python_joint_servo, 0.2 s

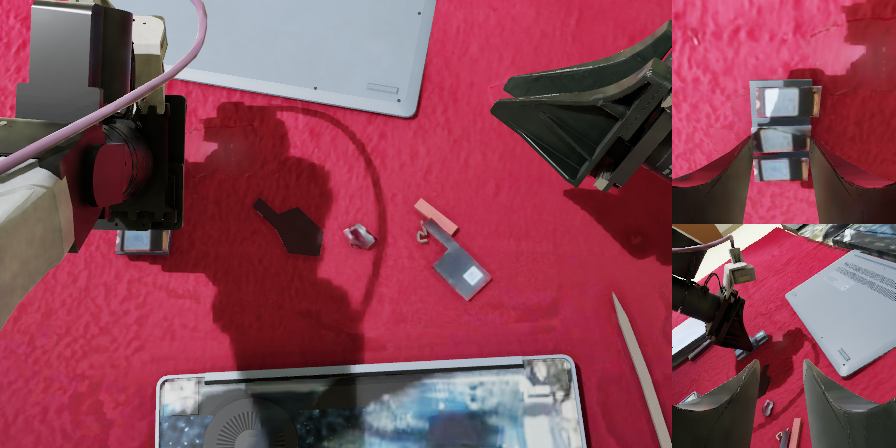R joints -6 126 58 86 -63 46, 465 -104 136, 52 84 14, 78 -40 -49, 32. L joints -5 114 77 -26 -2 -2, 433 189 16, 44 0 -90, -3 -100 -1, 41. Camera 158 12 702, 35 2 -94, 1 -100 -2
right.servo_j([-0.102, 2.196, 1.006, 1.503, -1.102, 0.797])
right.gripper.move(0.032)
left.servo_j([-0.086, 1.995, 1.336, -0.459, -0.039, -0.043])
left.gripper.move(0.041)

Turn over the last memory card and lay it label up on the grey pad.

left.servo_j([-0.086, 1.996, 1.335, -0.456, -0.037, -0.044])
left.gripper.move(0.054)
